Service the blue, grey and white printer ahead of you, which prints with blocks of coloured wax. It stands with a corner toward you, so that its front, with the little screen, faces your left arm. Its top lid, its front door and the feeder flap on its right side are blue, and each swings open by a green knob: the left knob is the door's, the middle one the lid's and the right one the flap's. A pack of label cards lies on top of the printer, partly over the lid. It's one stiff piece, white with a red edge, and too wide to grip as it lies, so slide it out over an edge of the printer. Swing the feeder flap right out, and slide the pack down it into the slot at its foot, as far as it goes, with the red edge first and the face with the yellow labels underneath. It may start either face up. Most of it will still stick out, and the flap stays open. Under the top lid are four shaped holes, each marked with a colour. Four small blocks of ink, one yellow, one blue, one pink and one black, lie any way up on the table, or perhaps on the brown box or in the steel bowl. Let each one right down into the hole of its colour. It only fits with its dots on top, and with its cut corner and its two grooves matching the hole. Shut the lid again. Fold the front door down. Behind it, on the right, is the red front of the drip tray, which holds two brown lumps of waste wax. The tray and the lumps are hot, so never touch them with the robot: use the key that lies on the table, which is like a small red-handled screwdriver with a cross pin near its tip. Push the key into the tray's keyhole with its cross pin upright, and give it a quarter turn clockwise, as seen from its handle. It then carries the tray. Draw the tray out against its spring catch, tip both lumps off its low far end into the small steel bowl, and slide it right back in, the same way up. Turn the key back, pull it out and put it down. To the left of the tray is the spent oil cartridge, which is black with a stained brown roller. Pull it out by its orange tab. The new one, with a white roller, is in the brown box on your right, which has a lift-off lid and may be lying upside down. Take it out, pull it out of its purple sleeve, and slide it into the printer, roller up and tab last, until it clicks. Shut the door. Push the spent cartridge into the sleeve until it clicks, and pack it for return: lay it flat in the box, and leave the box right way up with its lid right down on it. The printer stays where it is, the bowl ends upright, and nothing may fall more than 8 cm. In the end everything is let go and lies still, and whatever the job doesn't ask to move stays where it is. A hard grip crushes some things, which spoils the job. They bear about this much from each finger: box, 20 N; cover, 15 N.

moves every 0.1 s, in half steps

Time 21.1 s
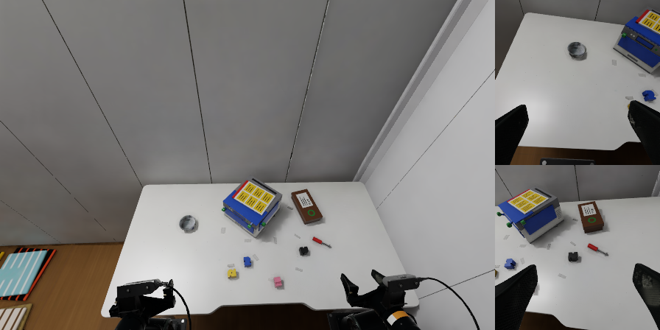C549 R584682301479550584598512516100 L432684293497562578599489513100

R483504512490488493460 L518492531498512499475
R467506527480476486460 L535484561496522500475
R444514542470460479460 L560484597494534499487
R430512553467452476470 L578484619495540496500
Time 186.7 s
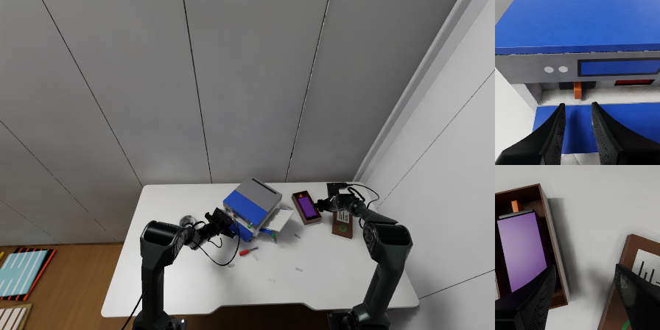C549 R591732392498589545600498510061 L483733374551553568580500440026

R382512534501456503500
R408512525501468503500
R429508519501476503500
R457502511501486503500
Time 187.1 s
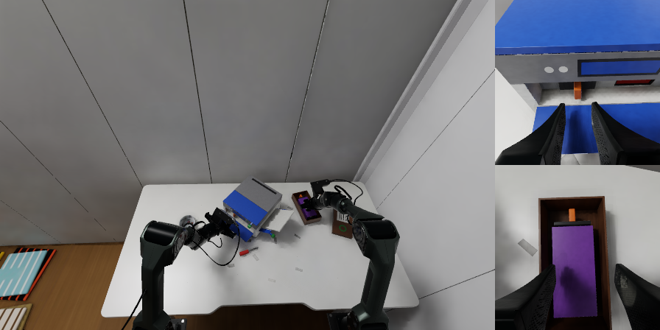C549 R577735396488589545596499527061 L483733374551553568580500440026

R479498508499492502500
R489494504
R494494504
R495494502
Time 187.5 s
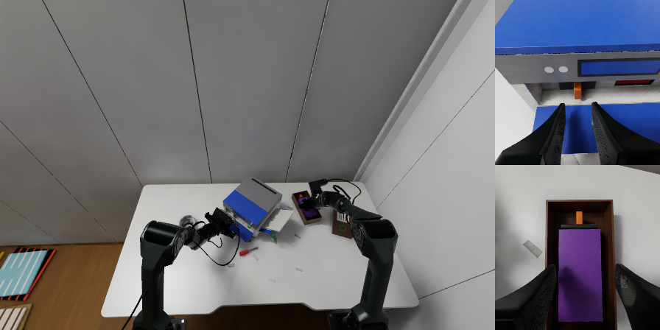C549 R575735396487589544596499529061 L483733374551553568580500440026

R495494502
R495496502
R496498503
hold
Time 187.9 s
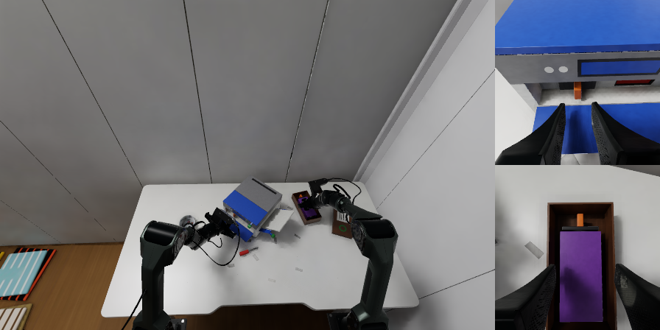C549 R575735397487589544596500529061 L483733374551553568580500440026

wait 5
R499504497
R497508496
R496512494
R497514492
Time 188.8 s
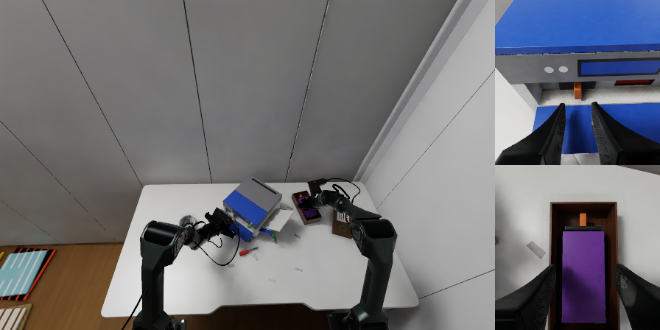C549 R574735396486589543596500530061 L483733374551553568580500440026

R498518495
R500520496
R501520498
R501520498
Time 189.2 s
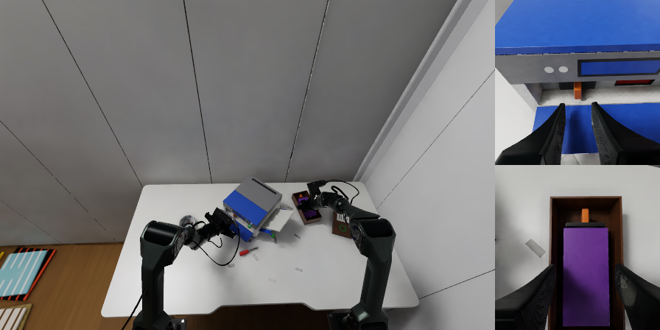C549 R574738396486589543596500530061 L483733374551553568580500440026

R503520499
R503520499
R503514499
R504510497
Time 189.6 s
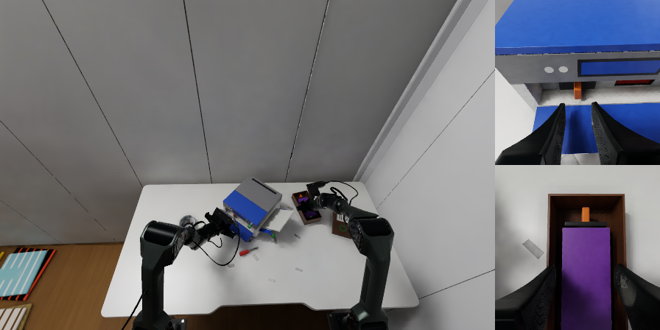C549 R574740396486589544595500530061 L483733374551553568580500440026

R503508495
R503508495
R503508495
R503506495
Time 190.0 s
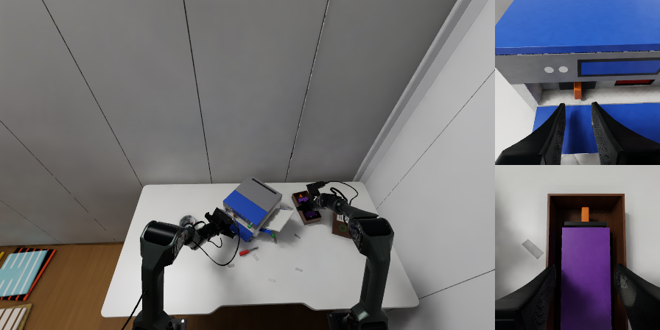C549 R574740396486589544595500530061 L483733374551553568580500440026

R503506495
R502504496
hold
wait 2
R501502498500500500494
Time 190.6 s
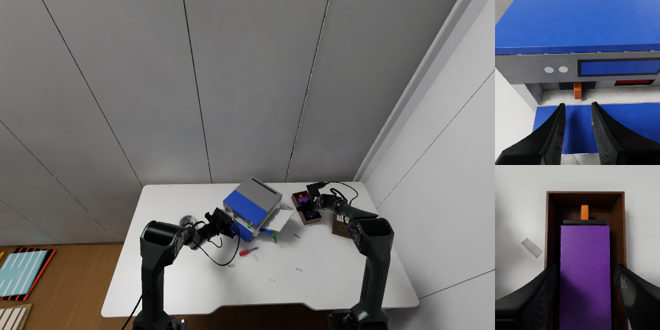C549 R574740396486589544596500529059 L483733374551553568580500440026

R501502498500500500494
hold
R502496505
R501496507
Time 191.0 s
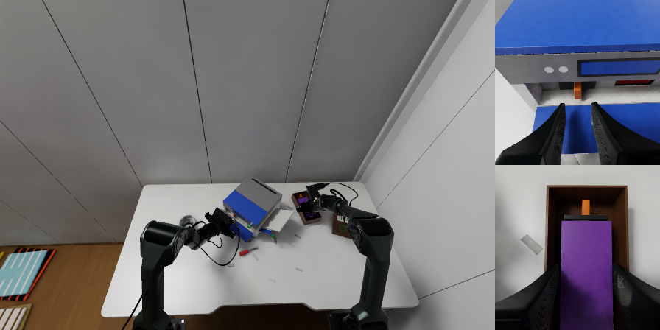C549 R574741395486589543596500530055 L483733374551553568580500440026

R500500500500500500500
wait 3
R501506503
R502512505502502501500
R502510505
R500506504
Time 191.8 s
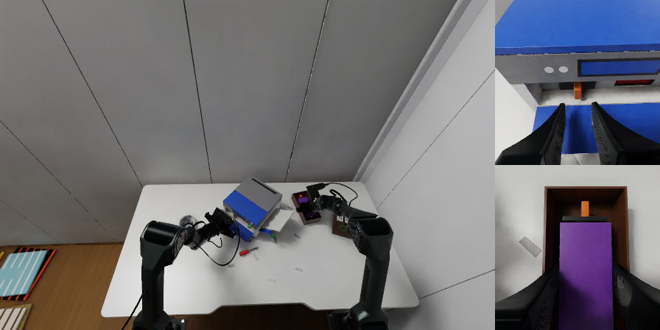C549 R574742396486589544596500529055 L483733374551553568580500440026

R500504500
R500504500
R500504500500502500485
R500504500500502500485
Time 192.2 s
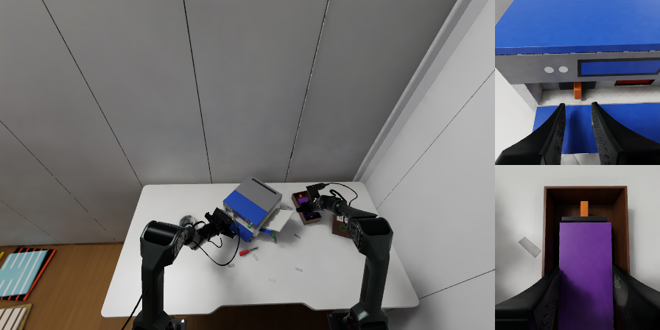C549 R574742396486589544596500529050 L483733374551553568580500440026

R500502500500502500491
R500502500500500500491
R500502500500500500491
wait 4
L507502508
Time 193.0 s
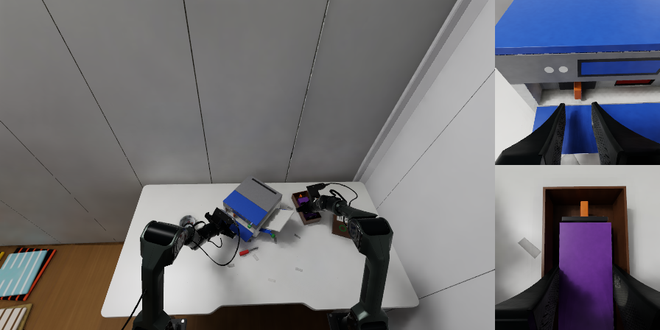C549 R574742396486589544596501528050 L483733374551553568580500439025

L515504516
L520508523
L521510526
L516512521
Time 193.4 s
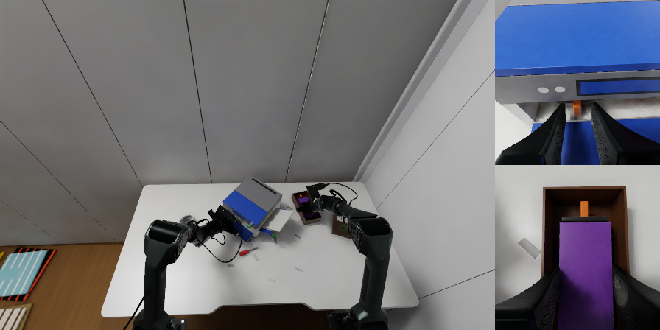C549 R574742396486589545596501528050 L486733378552552568579501439025

L510510516
L505508507496500500491
L501506503496500500491
hold
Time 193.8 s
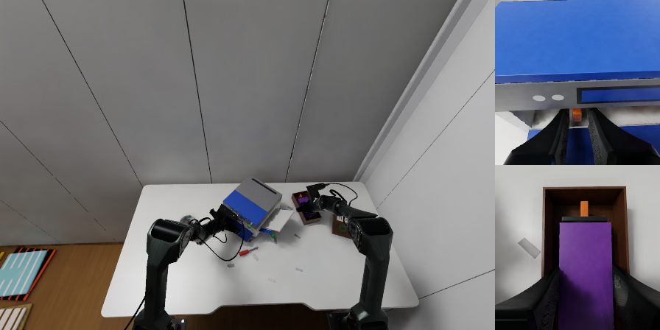C549 R574742396486588545596501528050 L487734379552553567579500439018

hold
hold
hold
L499500502499500502495
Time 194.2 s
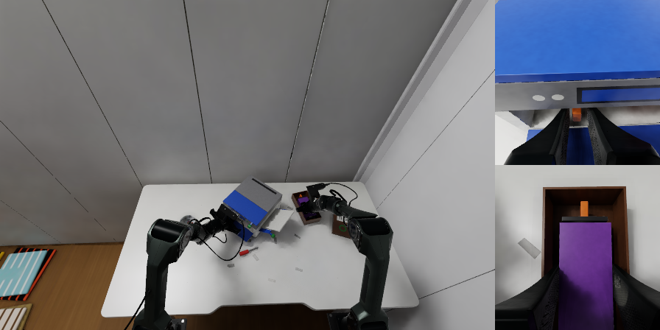C549 R574742396486588545596501528050 L487735379552553567579500439016

L499500502500500500495
hold
hold
hold
hold
